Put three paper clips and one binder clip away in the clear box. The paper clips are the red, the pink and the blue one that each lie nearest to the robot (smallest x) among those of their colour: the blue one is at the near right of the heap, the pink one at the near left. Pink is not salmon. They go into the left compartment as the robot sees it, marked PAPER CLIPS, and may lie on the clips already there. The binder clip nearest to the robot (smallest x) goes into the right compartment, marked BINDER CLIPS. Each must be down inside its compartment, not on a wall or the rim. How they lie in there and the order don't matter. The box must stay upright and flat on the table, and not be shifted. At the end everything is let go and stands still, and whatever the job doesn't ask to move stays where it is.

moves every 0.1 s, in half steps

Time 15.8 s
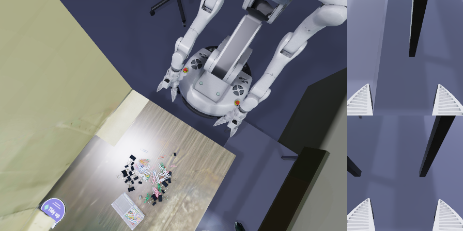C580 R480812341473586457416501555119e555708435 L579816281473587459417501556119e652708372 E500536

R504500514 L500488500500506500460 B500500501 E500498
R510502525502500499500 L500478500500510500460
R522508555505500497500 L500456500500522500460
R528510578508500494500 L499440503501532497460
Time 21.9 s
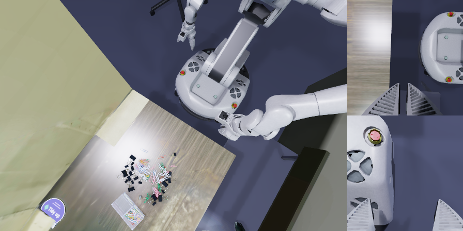C580 R517824447496600492416500555119e570678482 L555728274490599506553500585012e621586295 E500536

B522495501
B522495500
B522495500
B522495501
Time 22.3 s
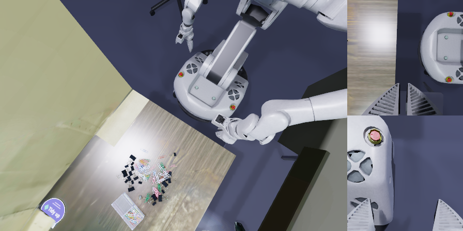C580 R514824443496600492416500555119e566678478 L551728270490599506553500585012e617586292 E500536

B521495500
B521495500
B521495501
B522495501
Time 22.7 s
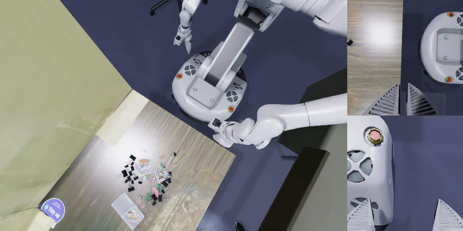C580 R510824439496600492416500555119e563678475 L548728267490599506552500585012e614586288 E500536

B522495500
B522495500
B522495500
B522495500
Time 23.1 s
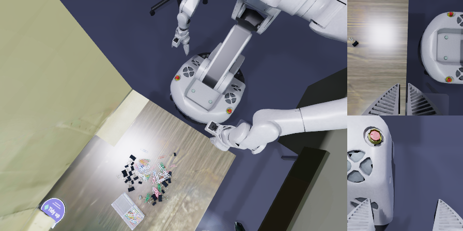C580 R507824436496600492416500555119e559678471 L544728263490599506552500585012e610586285 E500536

B522494500
B521494501
B521494501
B521495500
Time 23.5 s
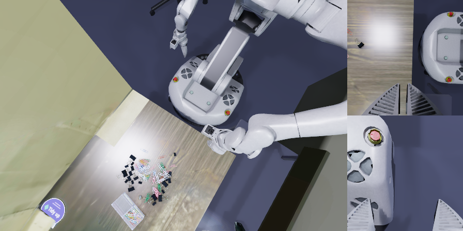C580 R503824432496600492416500555119e556678468 L541728260490599506552500585012e607586281 E500536

B522495500
B522495500
B522495500
B522495501
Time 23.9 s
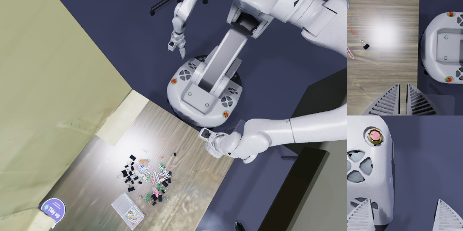C580 R499824429496600492416500555119e552678464 L537728256490599506552500585012e603586278 E500536

B522495501
B521495500
B521495500
B521495501
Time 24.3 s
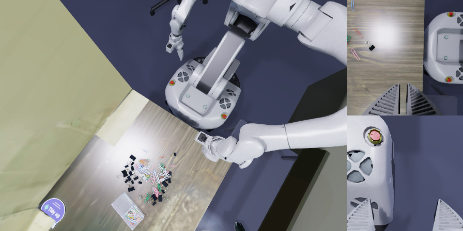C580 R496824425496600492416500555119e549678461 L534728253490599506552500585012e600586274 E500536

B521495501
B522495500
B522495500
B522495500
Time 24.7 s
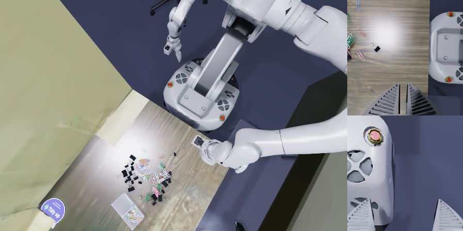C580 R492824422496600492416500555119e545678457 L530728249490599506552500585012e596586271 E500536

B522495500
B522495501
B521495501
B521494500
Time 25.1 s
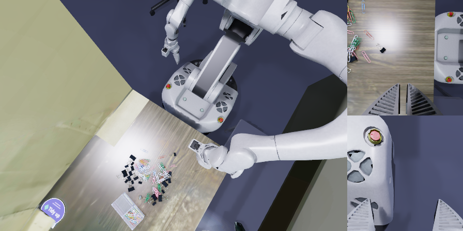C580 R489824418496600492416500555119e541678454 L527728246490599506552500585012e593586267 E500536

B521494500
B522494500
B522495500
B522495501
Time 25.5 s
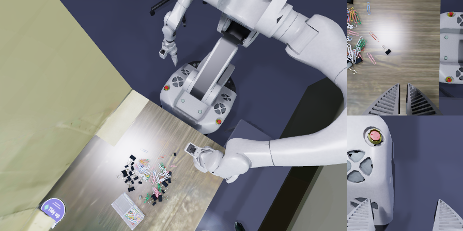C580 R485824415496600492416500555119e538678450 L523728242490599506552500585012e589586264 E500536

B522495501
B522495500
B522495500
B521495501
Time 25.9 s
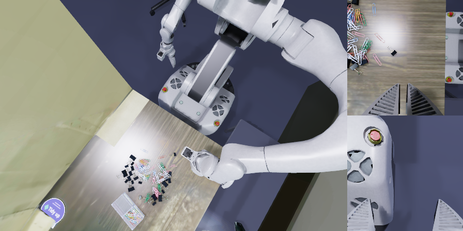C580 R482824411496600492416500555119e534678447 L520728239490599506552500585012e586586260 E500536

B521495501
B521495500
B521495500
B522495500
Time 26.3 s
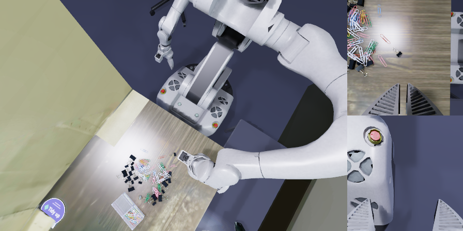C580 R478824408496600492416500555119e531678443 L516728235490599506552500585012e582586257 E500536

B522495500
B522495501
B522495501
B522495500
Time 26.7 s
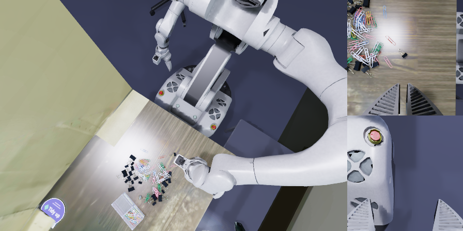C580 R474824404496600492416500555119e527678440 L513728232490599506552500585012e579586253 E500536

B522495500
B521494500
B521494500
B521494501
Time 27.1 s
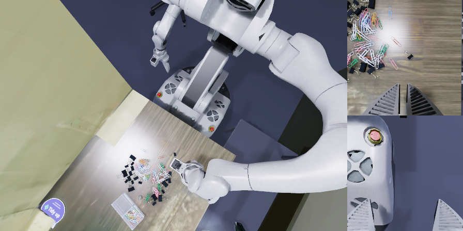C580 R471824400496600492416500555119e524678436 L509728228490599506552500585012e575586250 E500536

B522495501
B522495500
B522495500
B522495500
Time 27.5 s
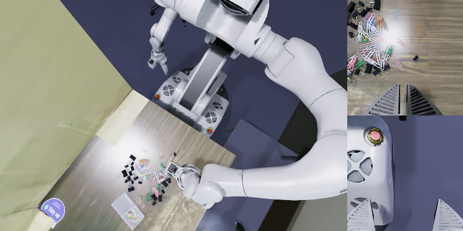C580 R467824397496600492416500555119e520678433 L506728225490599506552500585012e572586246 E500536

B522495500
B522495501
B522495501
B521495500
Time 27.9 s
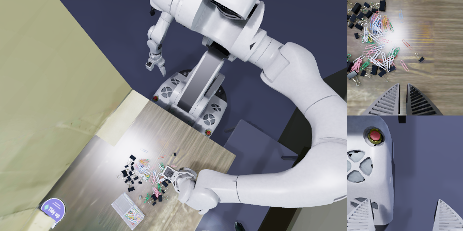C580 R464824393496600492416500554119e516678429 L502728221490599506552500585012e568586243 E500536

B521495500
B521495500
B521495501
B522495501
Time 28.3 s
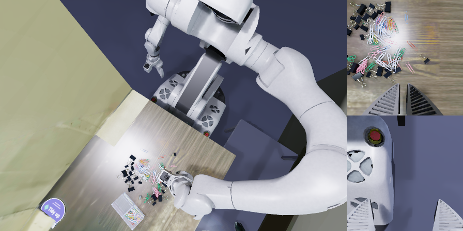C580 R460824390496600492416500554119e513678425 L499728218490599506552500585012e565586239 E500536

B522495500
B522495500
B522495500
B522495500
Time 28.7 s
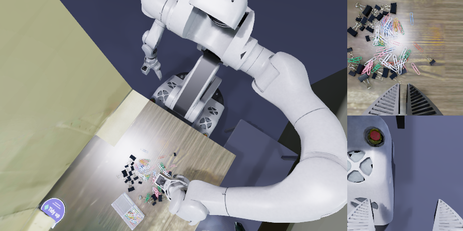C580 R457824386496600492416500554119e510678422 L495728214490599506552500585012e561586236 E500536

B517495500
B512496501
B507497501
hold
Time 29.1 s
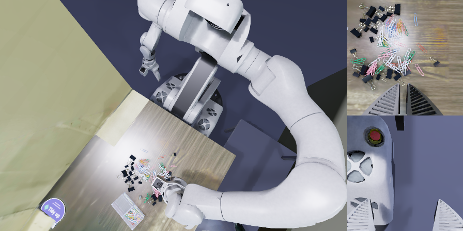C580 R454824384496600492416500554119e507678420 L493728212490599506552500585012e559586233 E500536

hold
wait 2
L488504510
L477510520502500503500
L458524545503498505500
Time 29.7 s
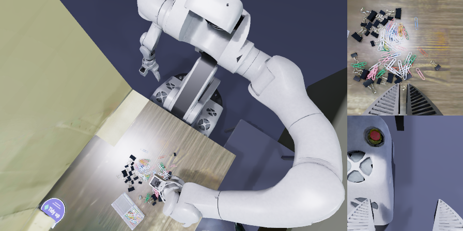C580 R454824384496600492416501554119e507678420 L488729214487599507552501586012e557587233 E500536

L439536564504494507500
L428546583507494507500
L422552592508496509500
L420556596508496509500
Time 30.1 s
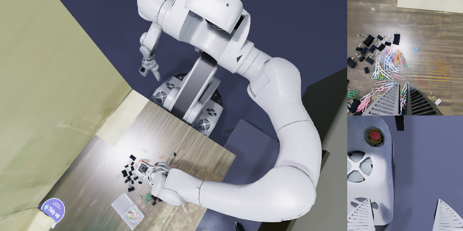C580 R454824384496600492416501554119e507678420 L473735227479597509548502588012e550593231 E500536

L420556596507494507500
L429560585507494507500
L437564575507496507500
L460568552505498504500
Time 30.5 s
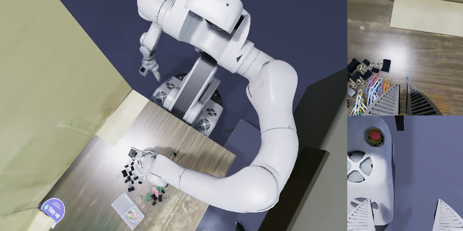C580 R454824384496600492416501554119e507678420 L456747244472595512544502590012e539604230 E500536

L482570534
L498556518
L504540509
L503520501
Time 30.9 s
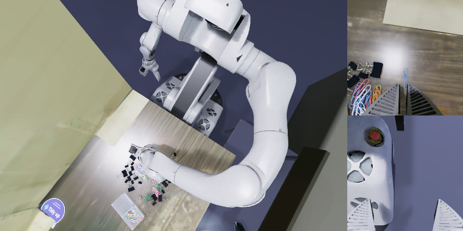C580 R454824384496600492416501554119e507678420 L455756247472595513544500590012e534611230 E500536

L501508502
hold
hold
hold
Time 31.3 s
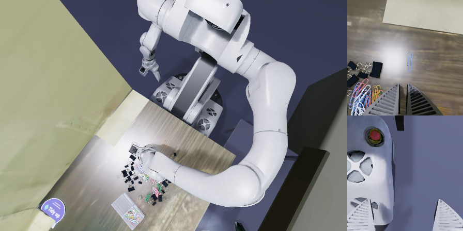C580 R454824384496600492416501554119e507678420 L455756247472595513544500590012e534611230 E500536

hold
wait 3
L492494506
L486486512
L469484525
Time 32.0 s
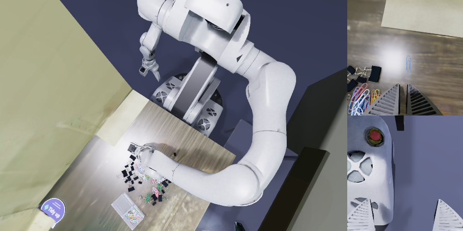C580 R454824384496600492416501554119e507678420 L452755249471595513544501590012e532611231 E500536

L458484535
L459500536
L469518533
L480520525501502497500
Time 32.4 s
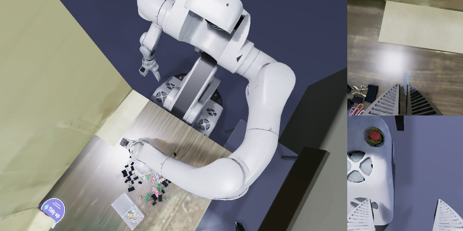C580 R454824384496600492416501554119e507678420 L444756255471595513545501590012e526613234 E500536

L489516517
L498508508
L501502504
hold
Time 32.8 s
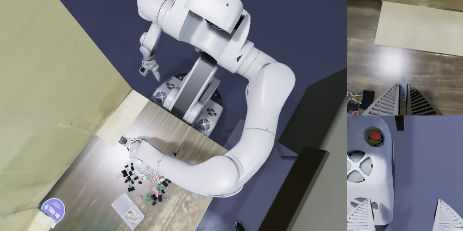C580 R454824384496600492416501554119e507678420 L442757257472595513545501589012e524614235 E500536

hold
hold
hold
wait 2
L499508503
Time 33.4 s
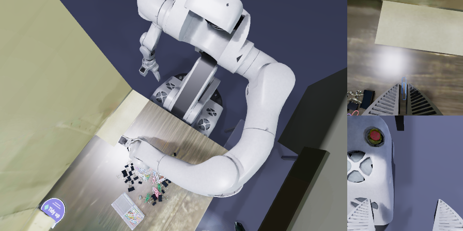C580 R454824384496600492416501554119e507678420 L442757257472595513545501589012e523615235 E500536

L496516505
L494518506
L495516503
L496510501
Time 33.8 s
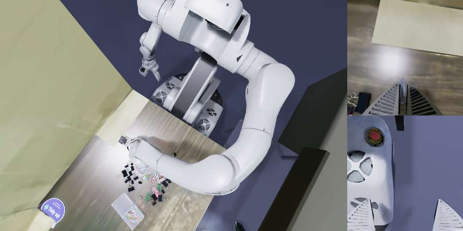C580 R454824384496600492416501554119e507678420 L442760258473595513545500589012e522617236 E500536

L496508498
L496506498
L497504499
L497504499
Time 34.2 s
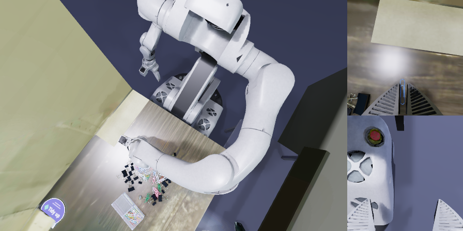C580 R454824384496600492416501554119e507678420 L442761258473595513545500589012e522618236 E500536

L499504498
hold
hold
hold
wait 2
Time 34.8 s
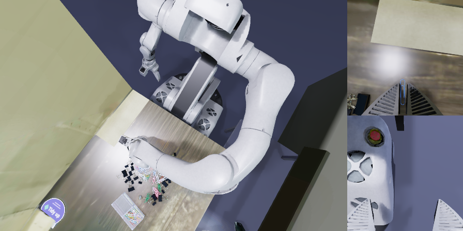C580 R454824384496600492416501554119e507678420 L442762258472595513545500589012e521618236 E500536

hold
L499502498
hold
hold
hold
hold
L500502500
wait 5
L500502500500498500494
L500502500500498500494
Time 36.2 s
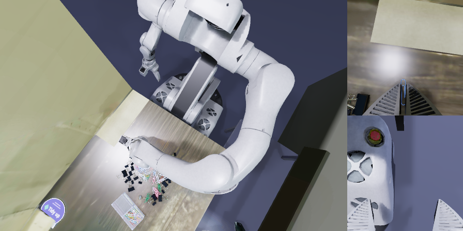C580 R454824384496600492416501554119e507678420 L442762258472595513545501589006e521618236 E500536

hold
L500498500
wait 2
L500484500
L500468500
